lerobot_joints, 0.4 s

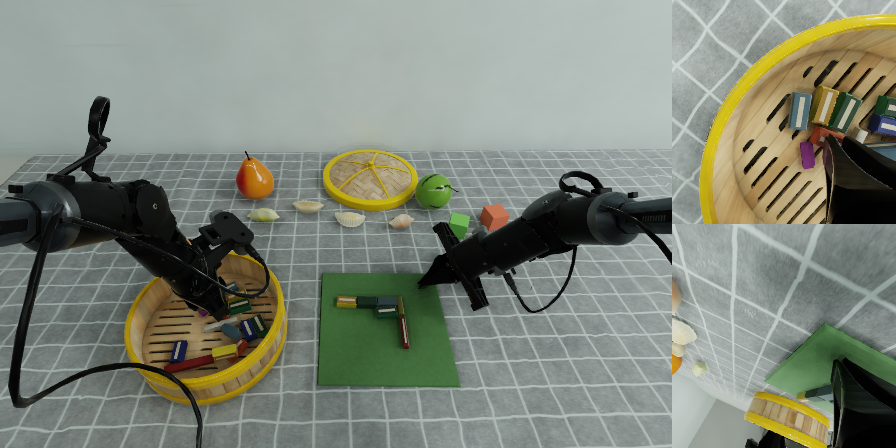R joints 6 117 -66 53 46 33, 381 -130 19, 10 60 -79, -89 -30 -34, 0. L joints -11 97 -58 -12 45 45, 324 201 47, 12 -16 -98, -75 -66 1, 7. Camera 4 27 507, 73 -1 -68, -1 -100 0
{"right_j1.pos": 5.6, "right_j2.pos": 116.8, "right_j3.pos": -66.0, "right_j4.pos": 52.6, "right_j5.pos": 46.2, "right_j6.pos": 33.1, "right_grip.pos": 0, "left_j1.pos": -11.0, "left_j2.pos": 96.9, "left_j3.pos": -58.2, "left_j4.pos": -12.3, "left_j5.pos": 45.5, "left_j6.pos": 44.7, "left_grip.pos": 7}

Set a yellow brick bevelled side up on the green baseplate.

{"right_j1.pos": 5.6, "right_j2.pos": 116.8, "right_j3.pos": -66.0, "right_j4.pos": 52.6, "right_j5.pos": 46.2, "right_j6.pos": 33.1, "right_grip.pos": 0, "left_j1.pos": -14.8, "left_j2.pos": 93.8, "left_j3.pos": -57.6, "left_j4.pos": -4.4, "left_j5.pos": 45.8, "left_j6.pos": 15.2, "left_grip.pos": 8}
